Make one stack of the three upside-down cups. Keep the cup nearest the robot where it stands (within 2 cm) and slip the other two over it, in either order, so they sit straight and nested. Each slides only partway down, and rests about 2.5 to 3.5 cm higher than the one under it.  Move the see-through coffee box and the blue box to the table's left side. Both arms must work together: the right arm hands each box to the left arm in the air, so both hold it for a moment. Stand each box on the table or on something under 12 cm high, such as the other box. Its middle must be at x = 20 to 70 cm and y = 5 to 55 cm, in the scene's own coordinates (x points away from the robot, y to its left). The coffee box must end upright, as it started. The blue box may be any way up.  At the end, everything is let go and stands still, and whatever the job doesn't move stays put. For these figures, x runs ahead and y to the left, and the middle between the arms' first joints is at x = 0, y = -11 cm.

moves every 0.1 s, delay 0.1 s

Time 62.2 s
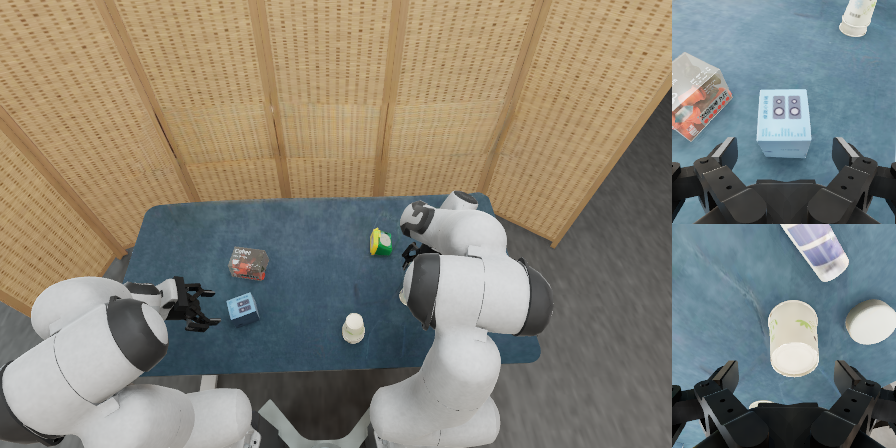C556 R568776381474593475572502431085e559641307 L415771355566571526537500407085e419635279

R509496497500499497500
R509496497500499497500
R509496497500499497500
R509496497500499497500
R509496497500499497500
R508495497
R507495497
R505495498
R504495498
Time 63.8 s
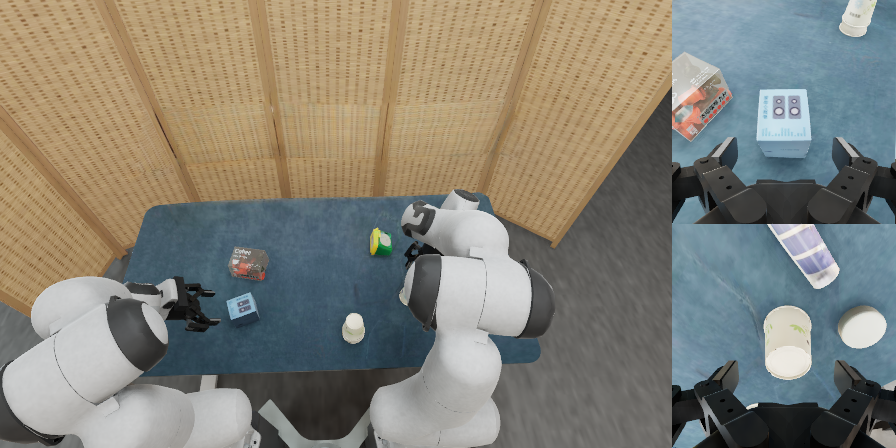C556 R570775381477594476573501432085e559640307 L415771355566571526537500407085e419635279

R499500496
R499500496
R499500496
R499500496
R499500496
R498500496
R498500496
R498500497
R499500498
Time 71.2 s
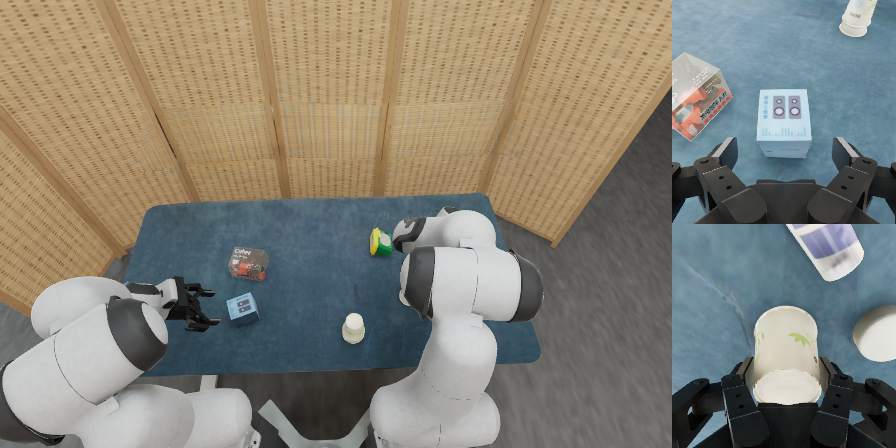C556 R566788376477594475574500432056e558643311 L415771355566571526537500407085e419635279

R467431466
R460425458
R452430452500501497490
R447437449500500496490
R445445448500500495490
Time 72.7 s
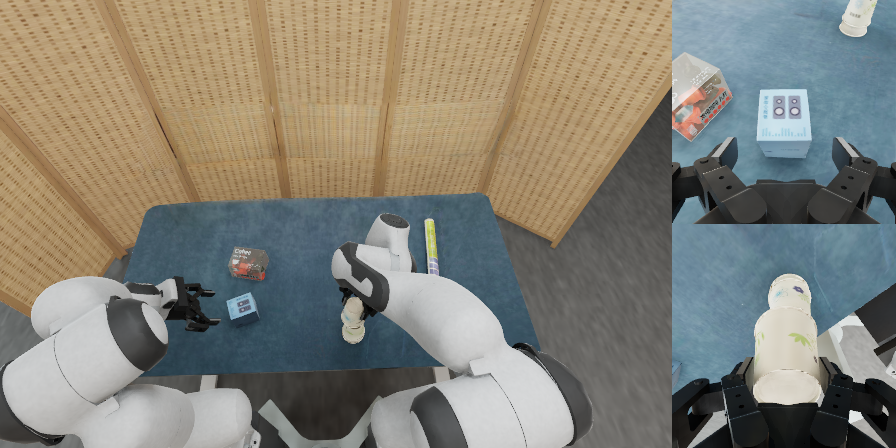C556 R516757346476593473575501434056e555634264 L415771355566571526537500407085e419635279

R503501496501503498490
R503501496501503498490
R503501496501503498490
R503501496501503498490
R503501496501503497490
R503501496501502498490
R502500496
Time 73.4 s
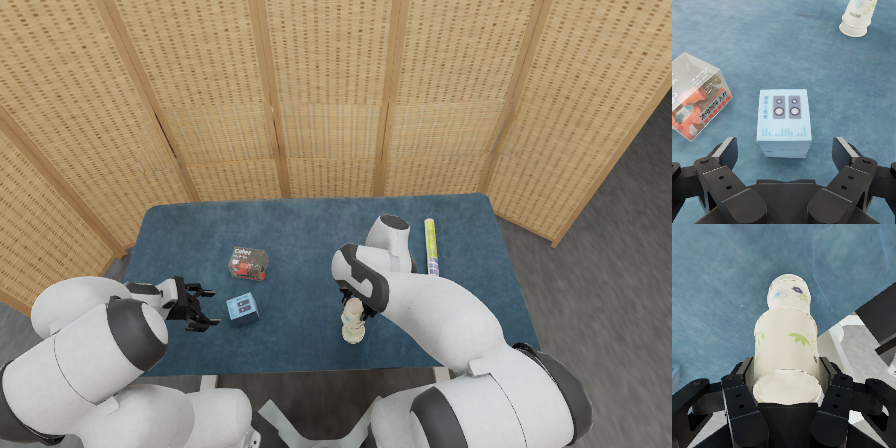C556 R517757346476593474574500432056e555634264 L415771355566571526537500407085e419635279

R502499496
R502499497
R502499497
R502505496
R502511496502500498490
R502521496
R501528495
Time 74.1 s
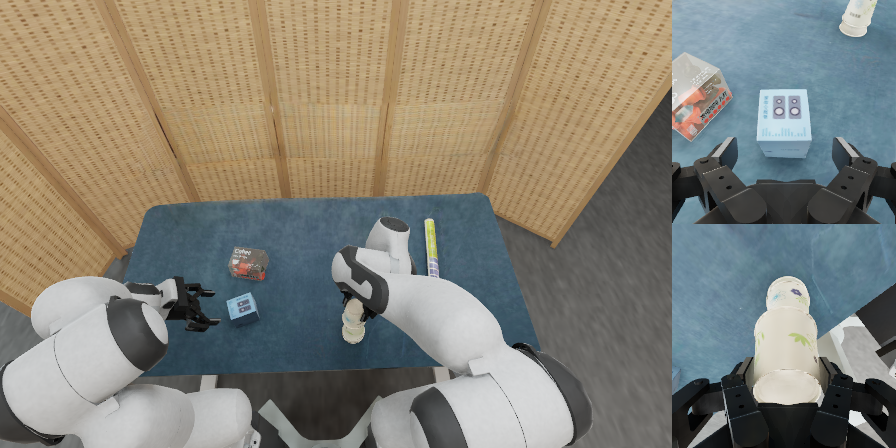C556 R517759346476594475573501432056e555634264 L415771355566571526537500407085e419635279

R500524496
R499525497
R498524499
R498524500
R499522500
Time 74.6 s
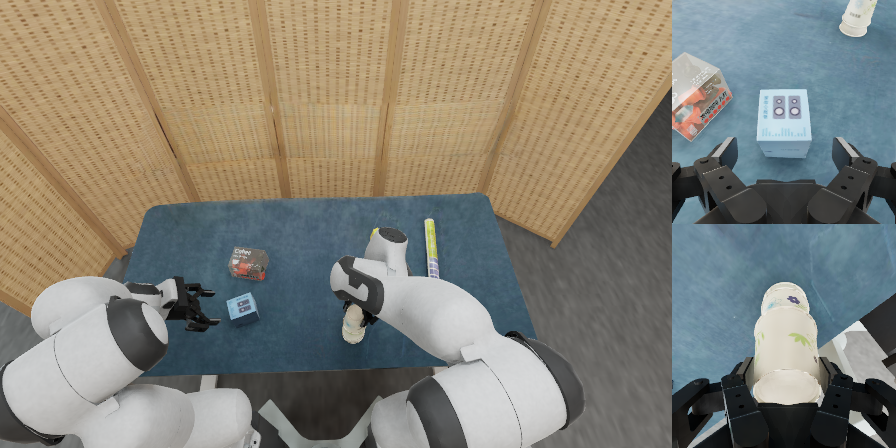C556 R517767345477594477572501431056e554634269 L415771355566571526537500407085e419635279

R499518500
R499515500
R498513500
R498513500
R498513499
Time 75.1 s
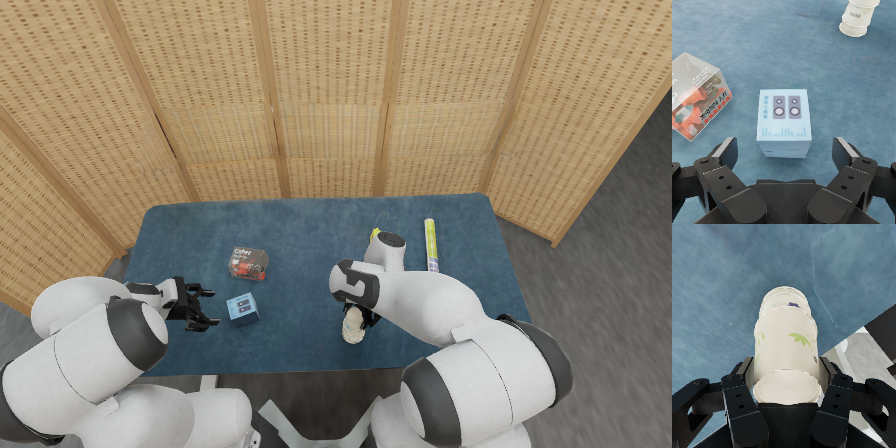C556 R517772345477594476572500431056e552634274 L415771355566571526537500407085e419635279

R499514499
R499511499
R499508499
R499506499
R499504500
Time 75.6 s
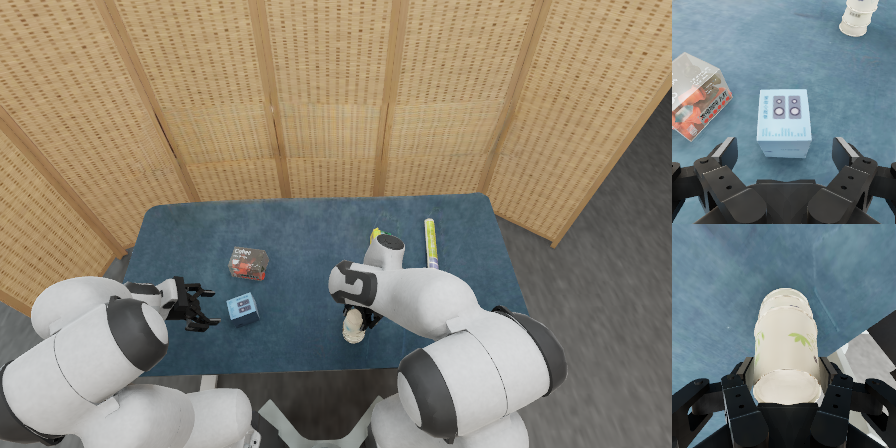C556 R517774345477594476572500431056e552634276 L415771355566571526537500407085e419635279

R498503500
R498503500
R498503500
R498503500
R498503500
R499503500
R499503500
R499503500
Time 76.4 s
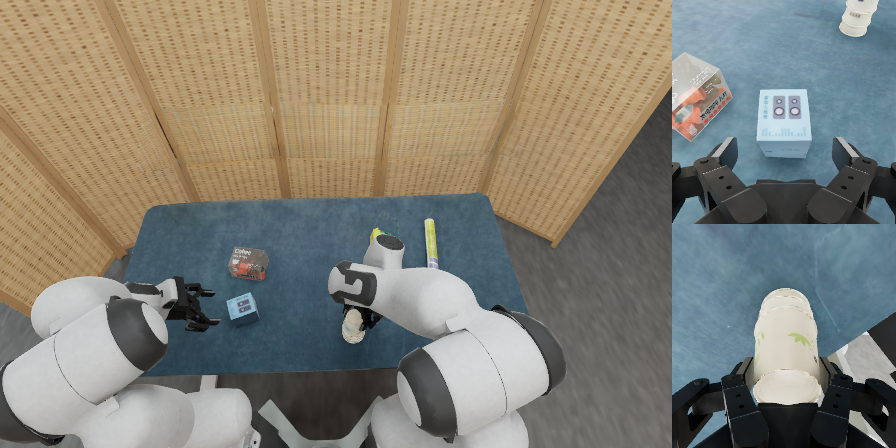C556 R517775345477594476573500432056e552634277 L415771355566571526537500407085e419635279

R499503500
R499503500
R499503500
R500502500
R500502500
R500502500
R500502500
R500502500
R500502500
R500502500500500500530
R500502500500500500530
R500502500500500500530
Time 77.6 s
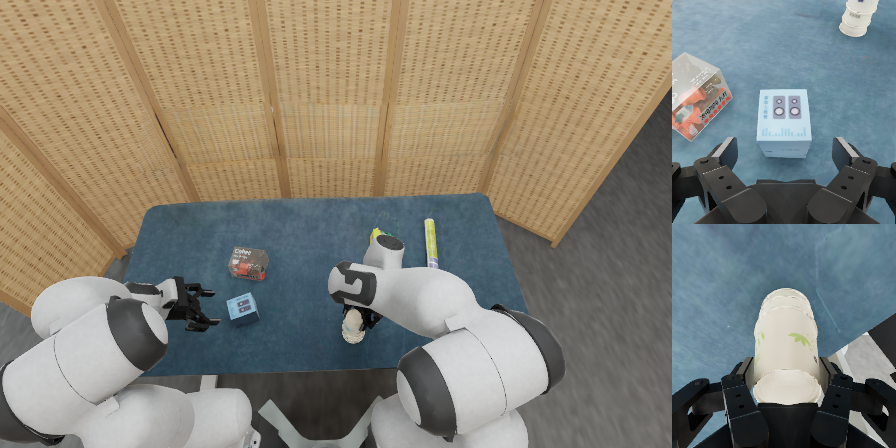C556 R517775345477594476574501432061e551634277 L415771355566571526537500407085e419635279

R500501500500500500524
R500499500500500500511
R500496501
R500495502
R500494502
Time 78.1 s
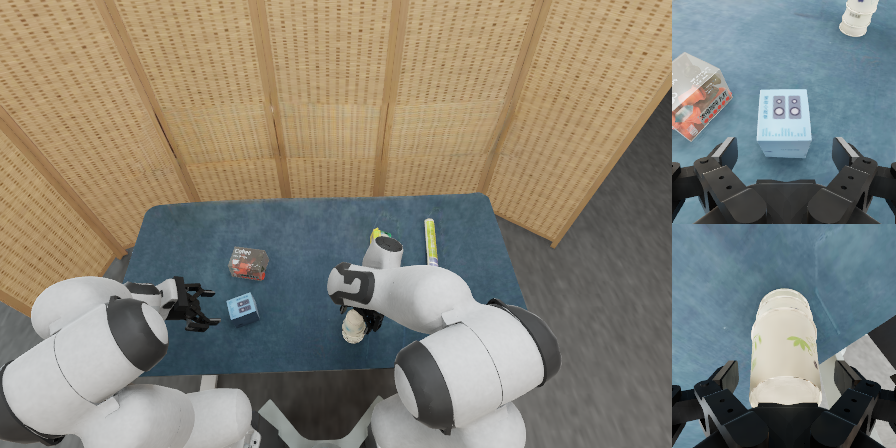C556 R517777344478594475574500433085e551634279 L415771355566571526537500407085e419635279

R500494502
R500494502
R500494502
R500494502
R502485504
R504477506
R508464507
R513453508
R519449508
R522450507500501497500
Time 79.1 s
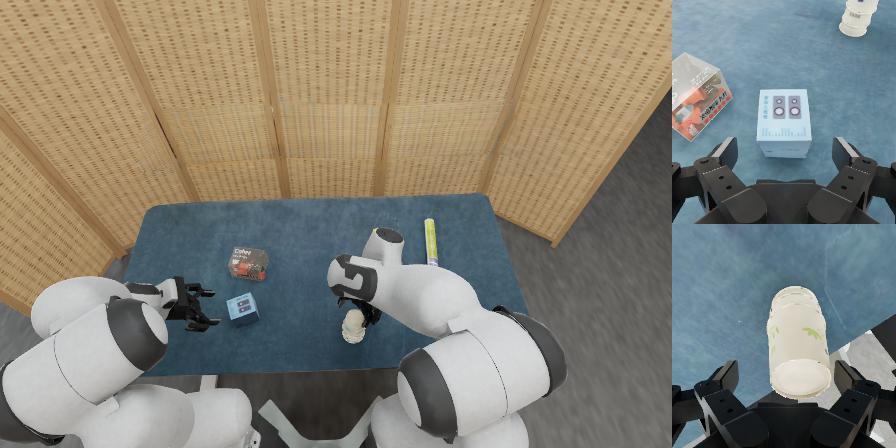C556 R516768349475594475575502433085e552634275 L415771355566571526537500407085e419635279

R521459503500502496500
R519469500499502496500
R517481497499501496500
R516489495499501496500
R516493494498501496500
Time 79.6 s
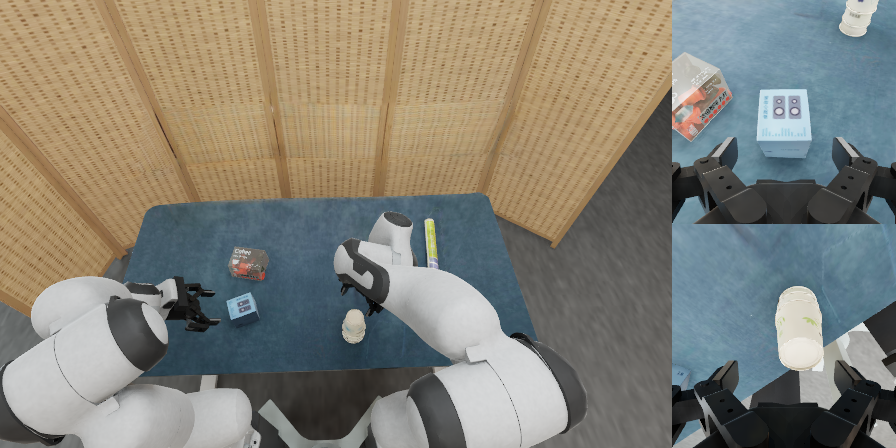C556 R518758351474594477574504433085e554634267 L415771355566571526537500407085e419635279

R516494494498501496500
R516494494498501496500
R515494495499501495500
R515494495499501495500
R515494495499501495500
R515494495499501496500
R515494495499501496500
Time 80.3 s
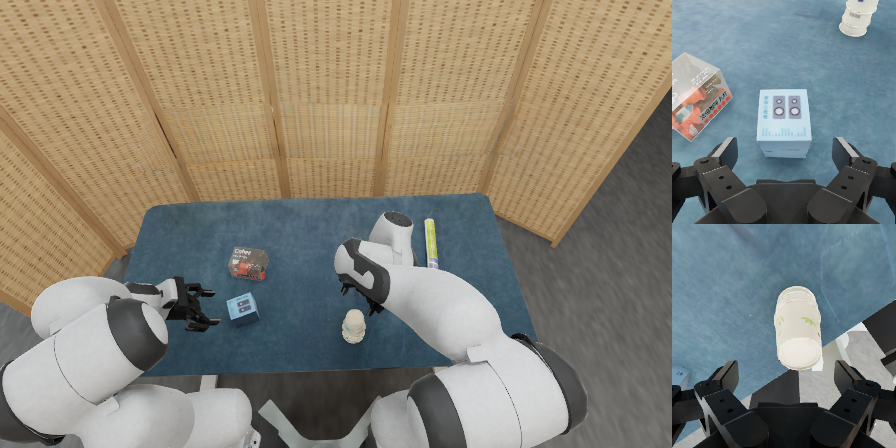C556 R518758351475594476574503433085e554634267 L415771355566571526537500407085e419635279

R512494495499501497500
R511495496499501497500
R510495496499501497500
R510495496499500497500
R510495496
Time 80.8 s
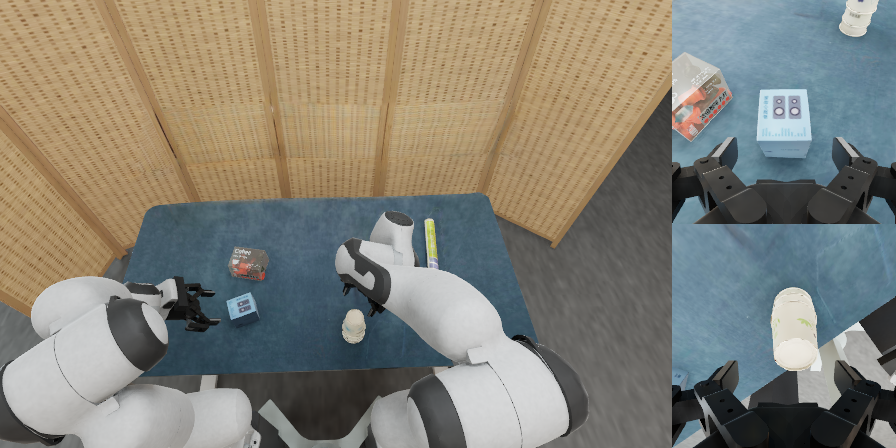C556 R519758351475594476574502433085e554634267 L415771355566571526537500407085e419635279

R510495496
R510495496
R510495497
R508495498
R505496498
R503498499
R503499498
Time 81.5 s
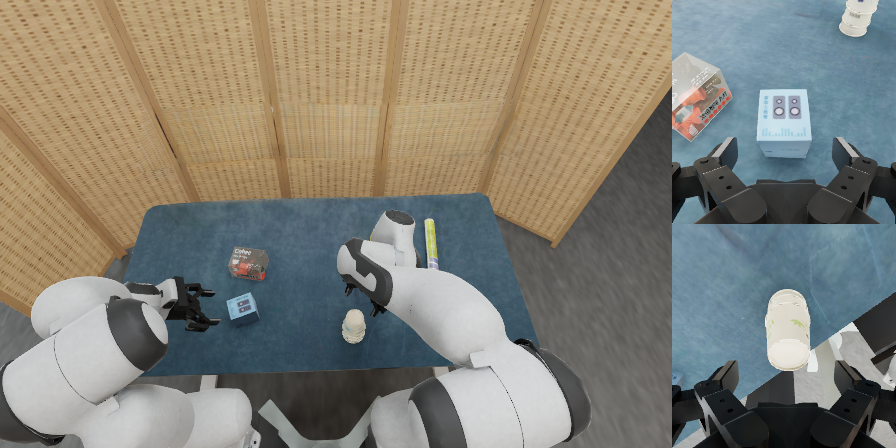C556 R521757350477594475574501433085e555634266 L415771355566571526537500407085e419635279

R503499498
R503499498
R503499498
R503499499
R503499499
R502499499
R502499499
R502499499
R502499499
hold
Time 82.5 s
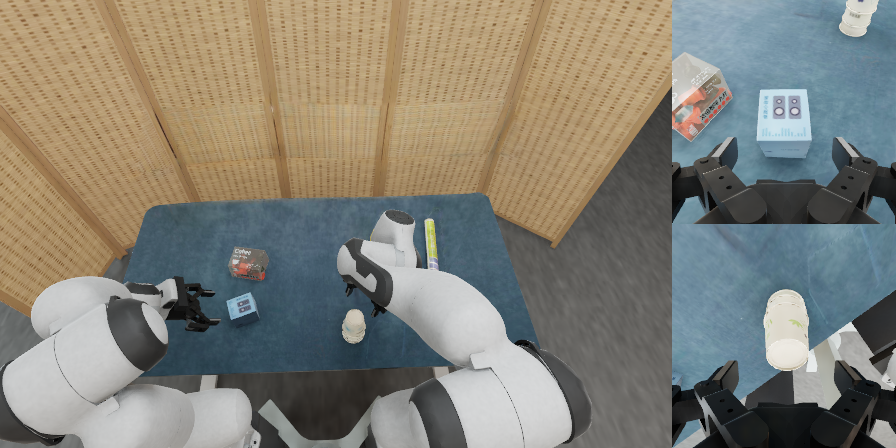C556 R521756350477594475574500433085e555634265 L415771355566571526537500407085e419635279

hold
hold
hold
hold
hold
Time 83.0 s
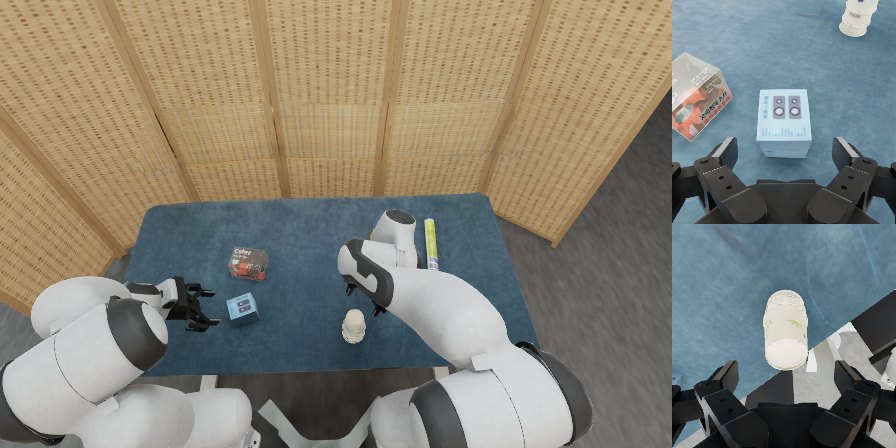C556 R522756350477594475574500433085e555634265 L415771355566571526537500407085e419635279

hold
hold
hold
hold
hold
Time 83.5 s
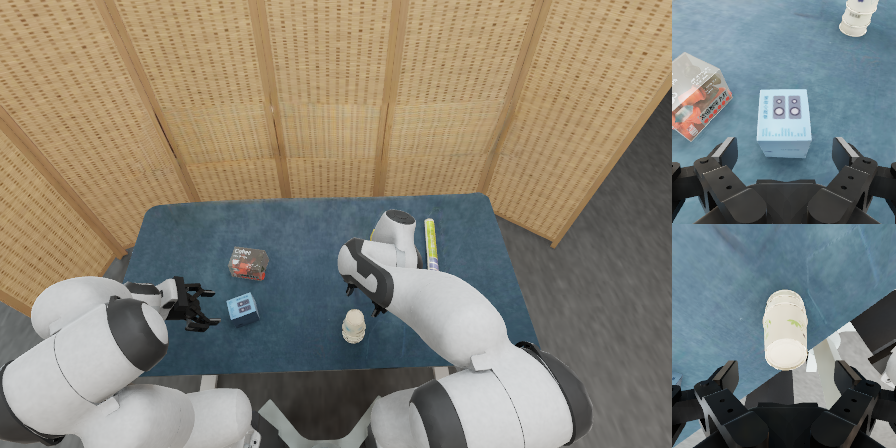C556 R522756350478594475574500433085e555634265 L415771355566571526537500407085e419635279

hold
hold
hold
hold
hold
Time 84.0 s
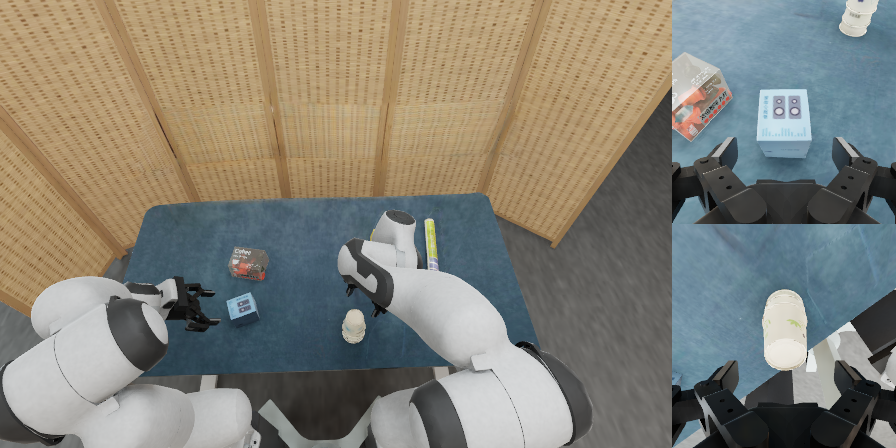C556 R522756350478594475574500433085e555634265 L415771355566571526537500407085e419635279

done
